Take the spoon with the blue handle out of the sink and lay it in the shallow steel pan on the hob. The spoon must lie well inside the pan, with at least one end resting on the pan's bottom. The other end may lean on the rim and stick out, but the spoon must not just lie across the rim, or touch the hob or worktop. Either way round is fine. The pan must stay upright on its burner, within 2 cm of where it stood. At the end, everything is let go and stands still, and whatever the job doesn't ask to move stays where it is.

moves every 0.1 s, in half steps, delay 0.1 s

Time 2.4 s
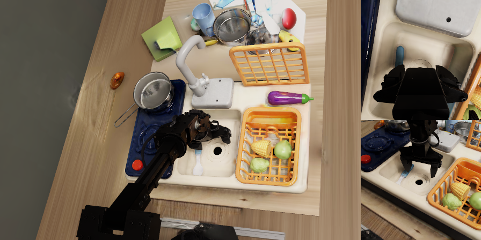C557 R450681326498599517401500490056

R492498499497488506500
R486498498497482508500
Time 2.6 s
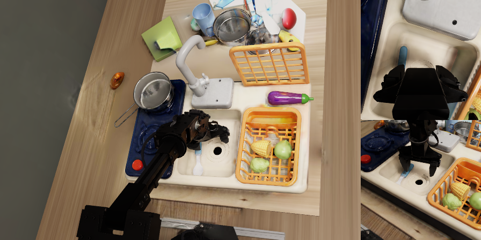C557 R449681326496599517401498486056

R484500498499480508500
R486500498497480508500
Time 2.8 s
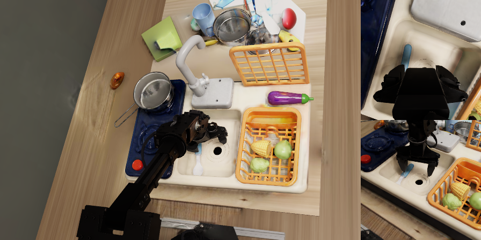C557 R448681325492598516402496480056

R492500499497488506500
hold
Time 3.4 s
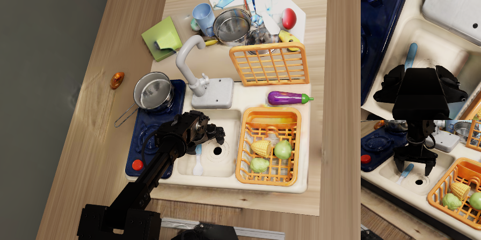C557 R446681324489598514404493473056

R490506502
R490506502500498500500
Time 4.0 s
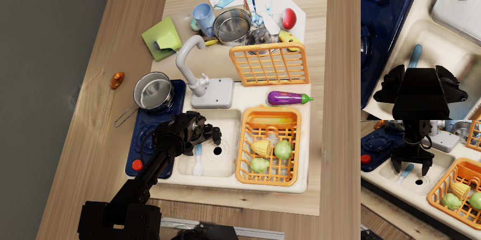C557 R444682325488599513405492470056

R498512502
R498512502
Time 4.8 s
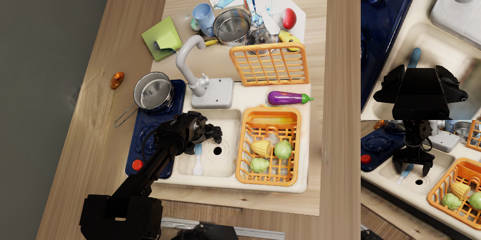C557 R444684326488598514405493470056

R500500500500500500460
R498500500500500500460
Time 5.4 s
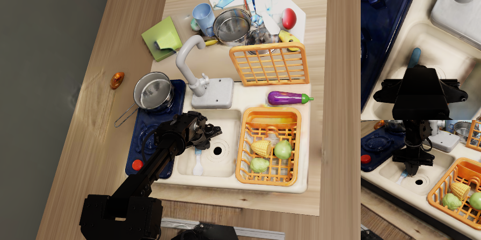C557 R444684326488598514405493470000

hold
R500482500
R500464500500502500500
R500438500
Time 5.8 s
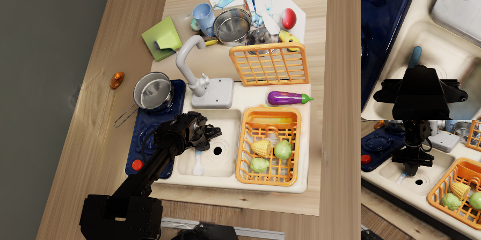C557 R443684325488599511405491471000

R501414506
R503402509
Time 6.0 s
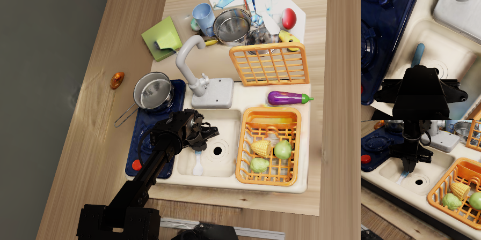C557 R443678324487599510405490472000

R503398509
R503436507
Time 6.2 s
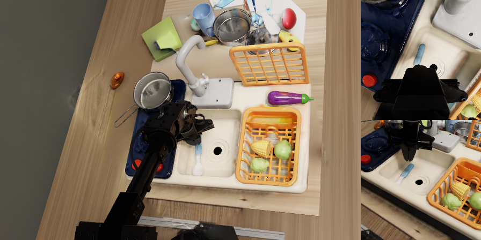C557 R443669325487599510405490472000

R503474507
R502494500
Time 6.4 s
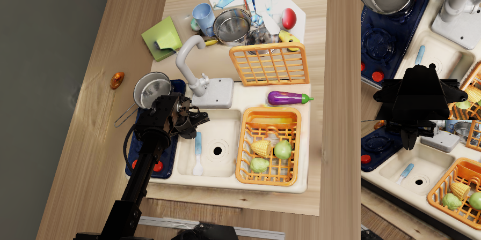C557 R443664325487598512405491472000

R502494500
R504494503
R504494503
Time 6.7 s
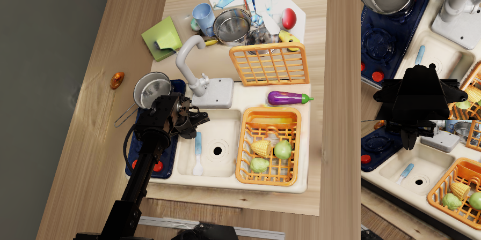C557 R443664325487598512405491472000

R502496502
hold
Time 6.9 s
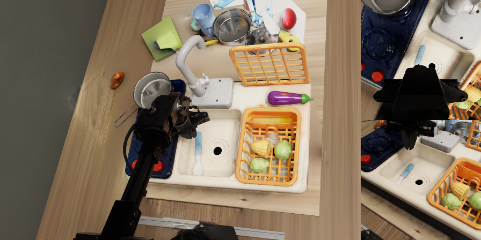C557 R443663325487598512404491472000

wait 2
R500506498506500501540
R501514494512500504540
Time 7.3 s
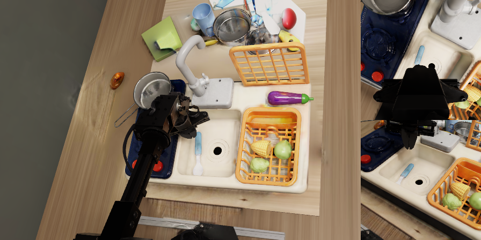C557 R443663326488598513404492472009

R501528490525498506540
R498546484533494509526
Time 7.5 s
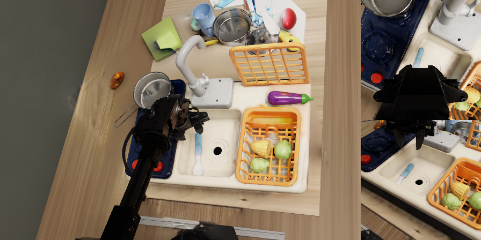C557 R443664326487597519405493471036

R503550480535496509513
R503548482531500509500
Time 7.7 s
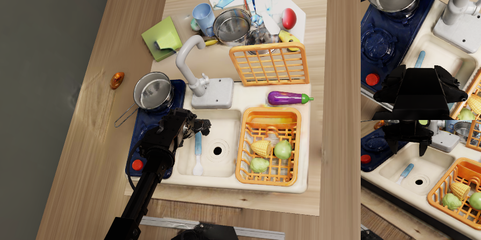C557 R442668325483593531406494466053

R504534484519502505500
R506528489512502504500
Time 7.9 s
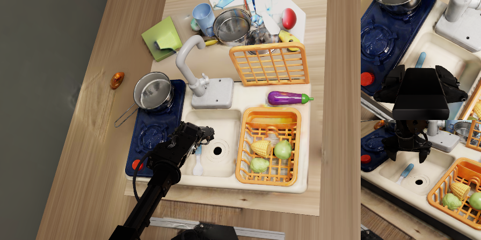C557 R442672324480589540406495465055

R505526495510500501500
R505528493506502501500
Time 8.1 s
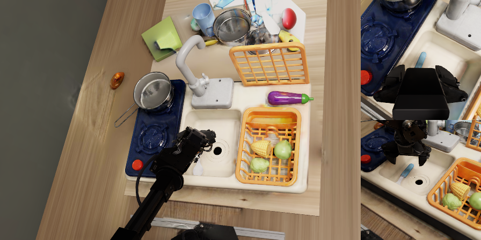C557 R442673323479587545407496464055

R503526490504502503500
R503524492
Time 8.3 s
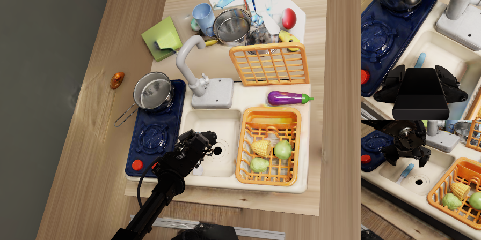C557 R442674323478585549407497464055

R503526492502502502500
R503526492
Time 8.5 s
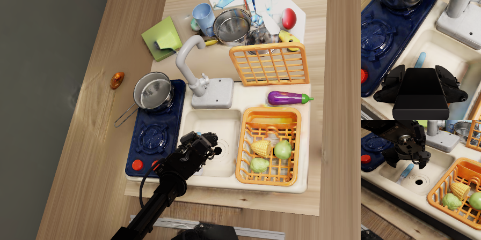C557 R442676323478583550407497463055

R505524491502502500500
R503518492
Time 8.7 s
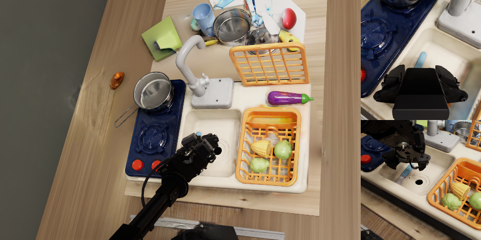C557 R442677323477582552407497463055

R505514493
R503512494
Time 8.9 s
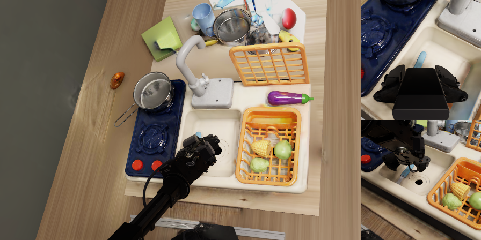C557 R442678323477582553407498463055

R503510492
R503510492
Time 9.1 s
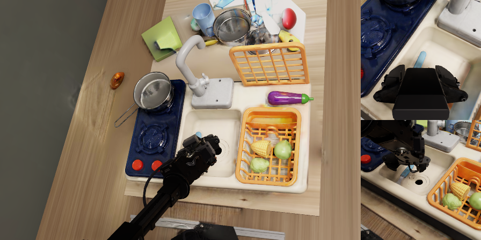C557 R442678323477582553407498463055

R503508494
R503506496
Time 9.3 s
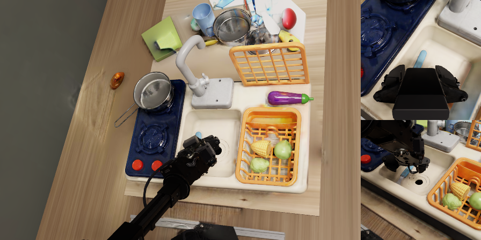C557 R442679323477582552407497463055

R502504498
hold
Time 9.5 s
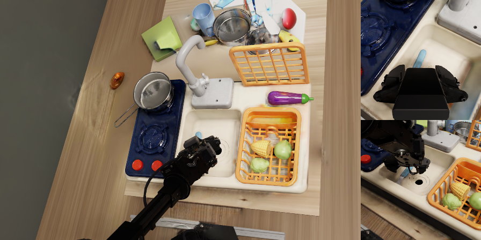C557 R443679323477582552407497463055

hold
hold
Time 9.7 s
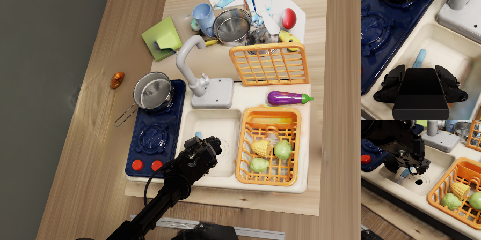C557 R443679323477583552407497464055

hold
R500506498
R500512498
R498514498
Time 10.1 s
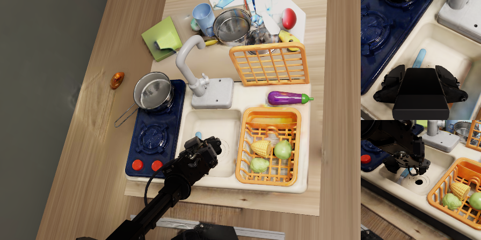C557 R443680322478582552407498464055

R498514498
R498514500
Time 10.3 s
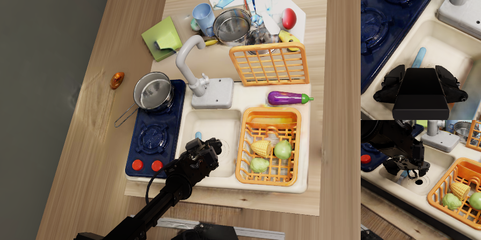C557 R443681322478582552407498464055

R500512500
R500512500
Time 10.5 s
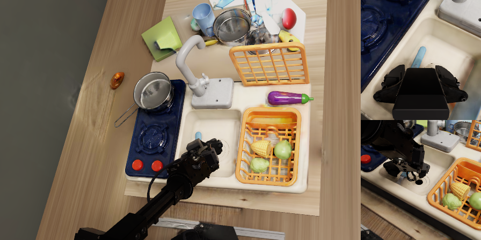C557 R443683322478583552407497464055

R498514500
R498514498
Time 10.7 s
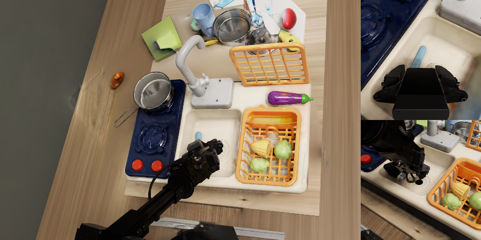C557 R443684322478582552407498464055

R500514498
R498514500
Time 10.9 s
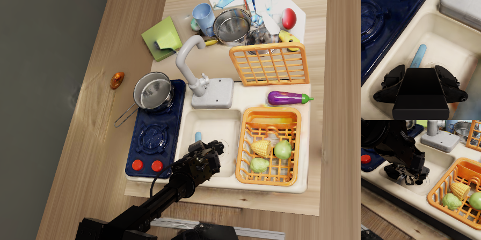C557 R443685322477582552407497464055

R500512500
R500500500500500500500
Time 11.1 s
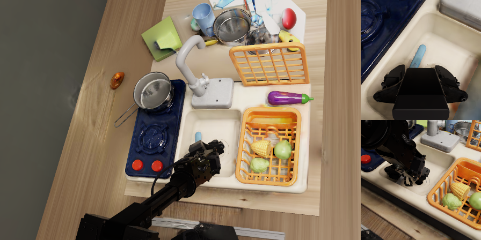C557 R443686323478582553407498463055

R500500500
hold
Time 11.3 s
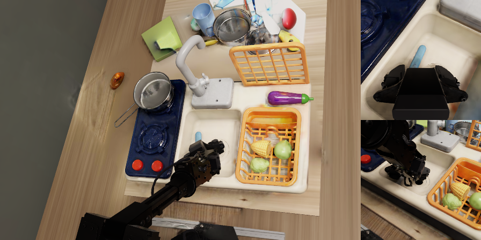C557 R443686323478582553407499463055

hold
R506500501494500497500
R512500504490502497500
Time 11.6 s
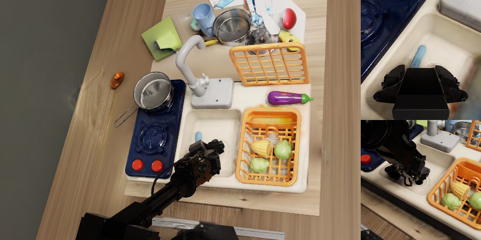C557 R443686323478582553407499463055

R507500505492502497500
R509500505489502494500
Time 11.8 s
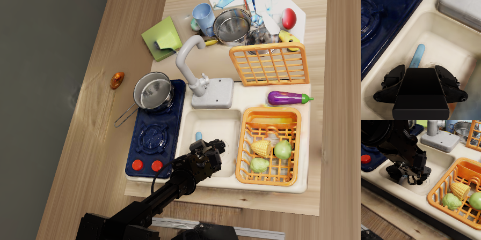C557 R444686323479584550407499463055

R513502508481502489500
R511502510485502492500
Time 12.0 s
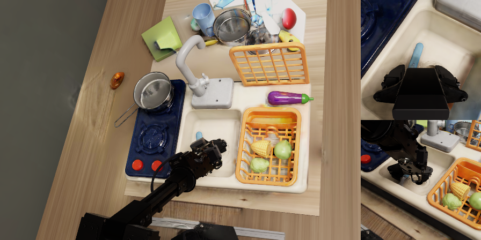C557 R445686323482587546406499465055

R507502509483500491500
R507504507477500491500
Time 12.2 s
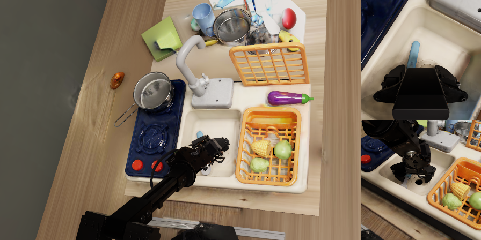C557 R447686323486590541406500467055

R507502509481496491500
R509502509481496493500
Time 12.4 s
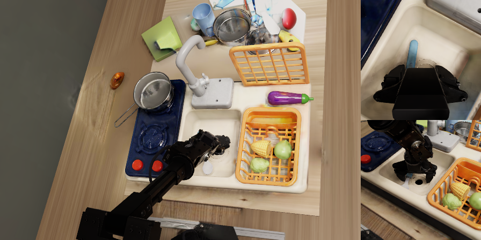C557 R448686324489593534405500468055

R509502509479498493500
R506502511483498493500
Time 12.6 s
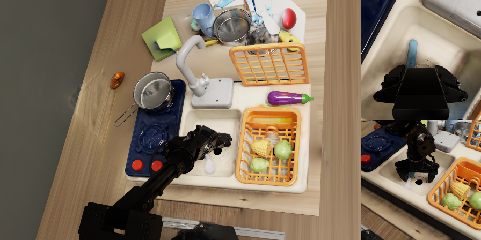C557 R449687324491596528405500468055

R500500512485500494500
R496498514483502493500
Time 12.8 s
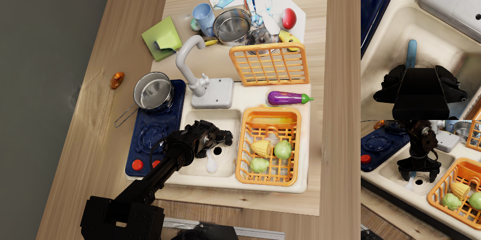C557 R450687325493597522405501468055

R492498513488500496500
R490496515
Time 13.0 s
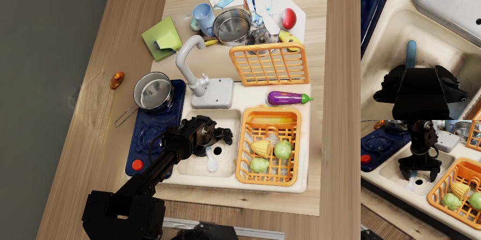C557 R450687326495599517405501469055

R488494512500502500500
R490494511
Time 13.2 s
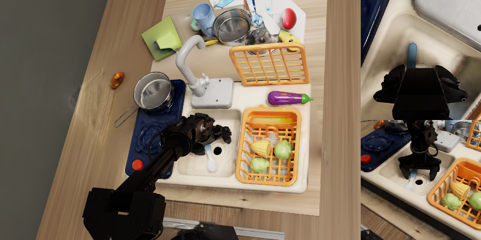C557 R449687326495599516405500469055

R493494509
R497496506
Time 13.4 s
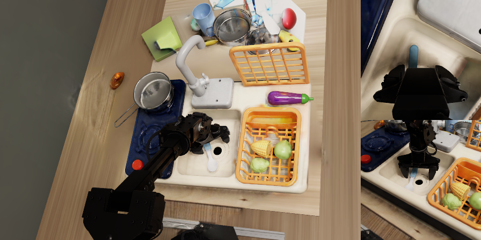C557 R448687327495599516405500470055

R497496506
R497496506
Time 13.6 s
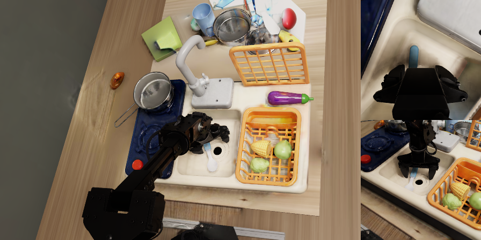C557 R448687327495599516405500470055

R497496506
R497496504
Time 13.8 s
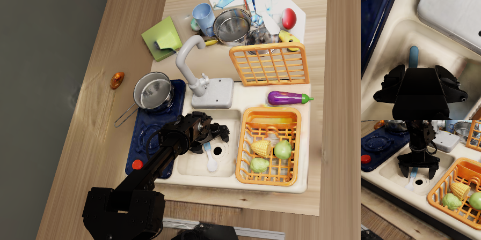C557 R448687327495599516405500470055

hold
hold
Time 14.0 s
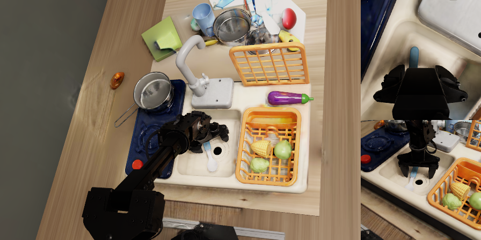C557 R448686327495599516405500470055

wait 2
R498504502500504498500
R497510504
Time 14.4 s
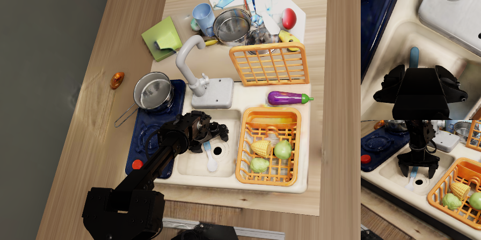C557 R448686328496599515404501471055

R497514504
R500514502
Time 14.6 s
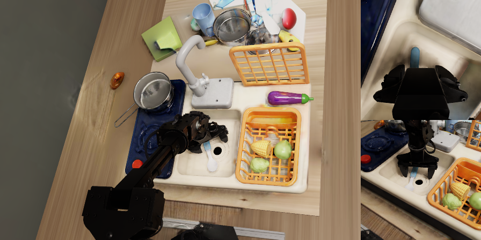C557 R447687328496599515404501471055

R500500500
R500500500
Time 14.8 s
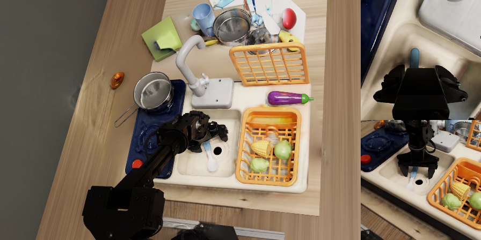C557 R447687328496599516404501471055

hold
hold
R500502500500500500460
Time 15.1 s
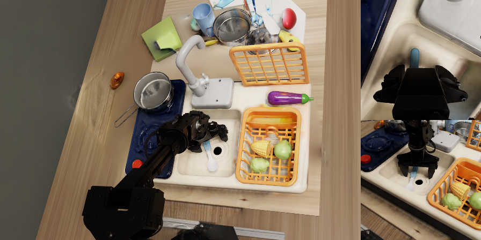C557 R447687328496599516404501471055

R500502500500500500460
R500504500500500500460
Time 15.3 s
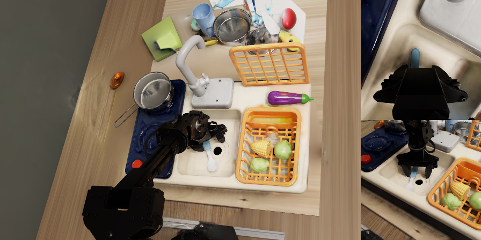C557 R447687328496599515404501471033

R502502500500500500477
R502502498500500500486
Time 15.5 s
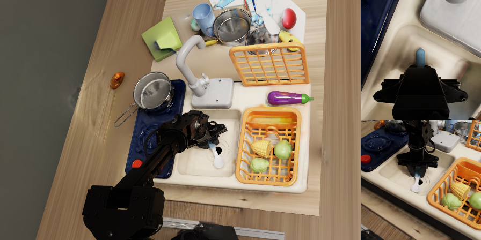C557 R447687328496599516404501471015

R500502498500500500486
R500502500500500500486
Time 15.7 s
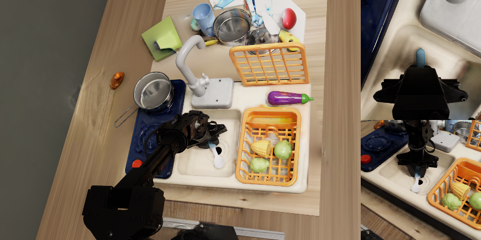C557 R447687328496599515404501471015

R500482500
R502464500
R500436500
R499414504
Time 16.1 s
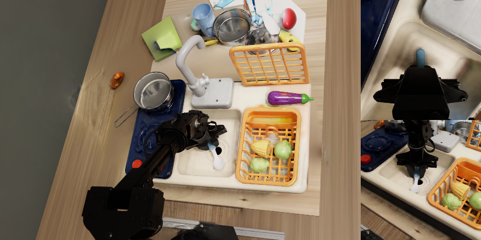C557 R447685327496599512405499470015

R501398508506502501490
R501394504
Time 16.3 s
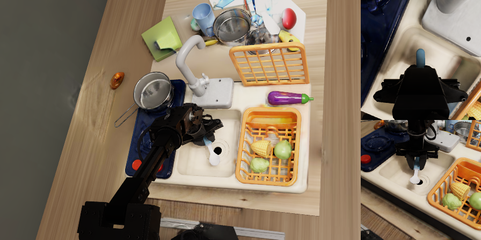C557 R447677327495599512405499470015

R501430504506502499490
R501468504506502499490
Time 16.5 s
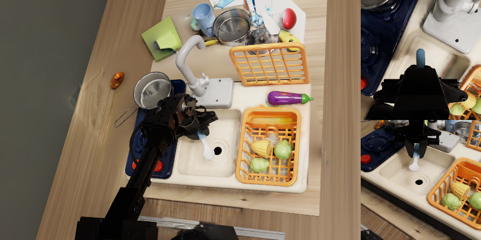C557 R447668328495599512405499470015

R500492498
R500492498
